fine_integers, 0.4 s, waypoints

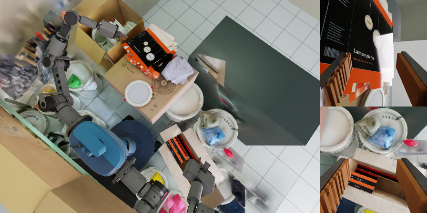R 310 -450 216, 59 3 -81, 5 -100 0, 37. L 567 361 166, 49 -75 -45, 6 -49 87, 38. Camera 224 -233 1113, 17 14 -98, 67 -74 1
30961,-44990,21638,-29660,-733,-9707,3678,56699,36101,16638,20405,3670,4972,3786

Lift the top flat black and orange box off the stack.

30999,-43196,20502,-30059,31,-7546,3647,62433,39100,14630,17882,6553,4138,3687
